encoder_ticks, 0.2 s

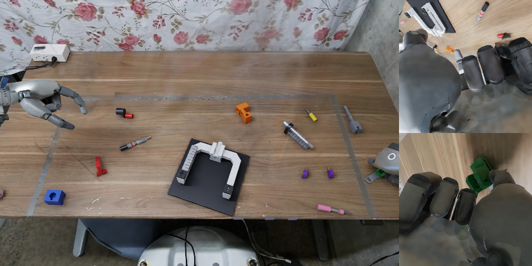R joints -82 -68 18 -77 -84 40 -14, 432 -591 24, 26 -45 -86, -90 -44 -5, 23, tips -50 -137 238, -49 -170 238, -18 -133 139, 0 -134 138, 15 -145 126. L joints 45 69 5 -84 -24 -19 -59, 477 321 254, -37 -58 -73, 92 -14 -35, 56, tips -68 131 222, -70 199 222, -27 150 121, -12 153 121, 8 162 108. Camera 32 1 866, 55 -1 -84, -1 -100 0
1111,1273,2255,1167,1090,2507,1890,23,-50,-137,238,-49,-170,238,-18,-133,139,0,-134,138,15,-145,126,2557,2837,2109,1096,1779,1831,1380,56,-68,131,222,-70,199,222,-27,150,121,-12,153,121,8,162,108

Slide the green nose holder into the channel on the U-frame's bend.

1101,1271,2274,1160,1096,2515,1897,0,-50,-137,238,-49,-170,238,-18,-133,139,0,-134,138,15,-145,126,2557,2837,2109,1096,1779,1831,1380,58,-68,132,222,-69,198,222,-27,150,121,-12,153,121,8,162,108
